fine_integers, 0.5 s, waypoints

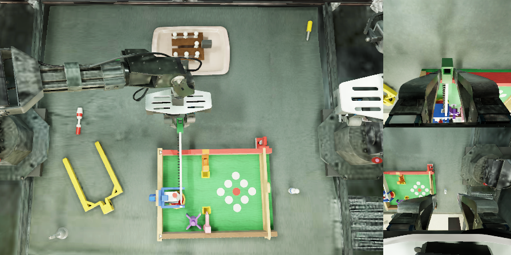R 0 -297 337, -1 0 -100, 0 -100 0, 35. L 39 13 76, -28 -3 -96, 4 -100 2, 16. Camera -116 -4 858, 18 -2 -98, 0 -100 2
40,-29702,33730,31411,57,-82,3497,3914,1264,7621,30897,526,-4374,1556

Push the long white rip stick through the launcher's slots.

21,-29783,33721,31497,10,-16,3588,2349,1221,7608,30886,504,-4381,0
